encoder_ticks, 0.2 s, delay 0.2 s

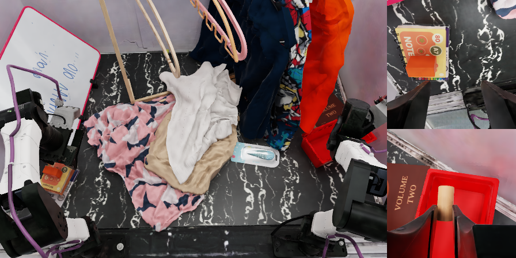R joints -19 80 34 14 25 27, 332 -485 106, 59 -67 -46, -80 -58 -19, 21. L joints 20 78 65 -68 6 33, 213 383 135, 19 -5 -98, -23 -97 1, 67. Camera -173 8 957, 51 0 -86, -2 -100 -1
1828,2959,2440,2212,2331,2355,21,2275,2933,2789,1275,2117,2423,67

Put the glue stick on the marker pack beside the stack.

1829,2840,2454,2073,2303,2330,9,2201,2892,2822,1207,2240,2277,46
